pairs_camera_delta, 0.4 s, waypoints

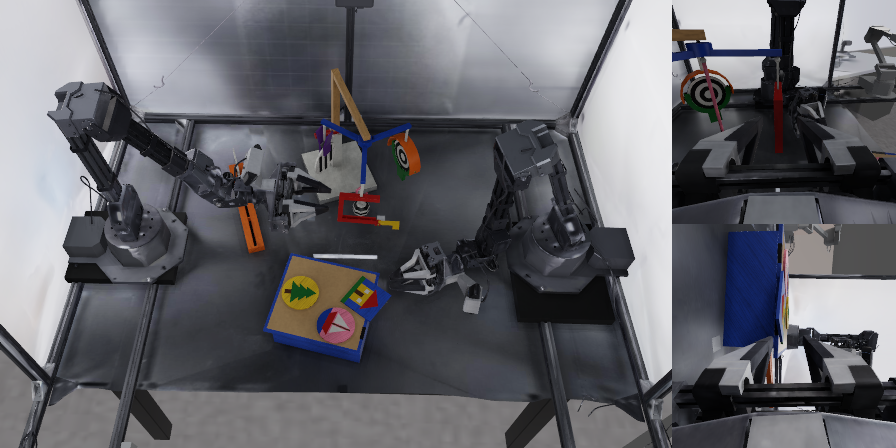R 124 121 1271, -94 31 -12, -7 -53 -84, 35. L -24 -51 1228, 100 7 -3, -7 82 -57, 40. Camera 1206, 0 -57 -82

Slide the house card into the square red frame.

R: position x=-14 y=+16 z=+1 rotation rx=+0.2 ry=+0.6 rz=-2.2 grip=-1 | L: position x=+24 y=-1 z=-5 rotation rx=+0.0 ry=+0.4 rz=-0.3 grip=+1
